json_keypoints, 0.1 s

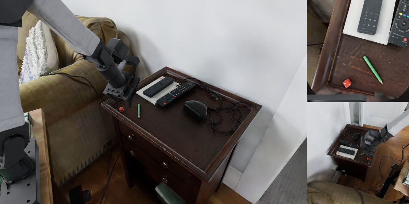R 324 191 61, 39 22 -89, 55 -83 4, 63. Camera 187 -368 526, 33 70 -64, 89 -45 -2
{"arm": {"points": [277.0, 164.9, 168.5, 301.2, 225.6, 59.6, 347.2, 156.4, 63.0]}}

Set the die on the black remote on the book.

{"arm": {"points": [257.8, 166.4, 175.0, 277.9, 231.4, 67.6, 327.4, 163.4, 68.6]}}
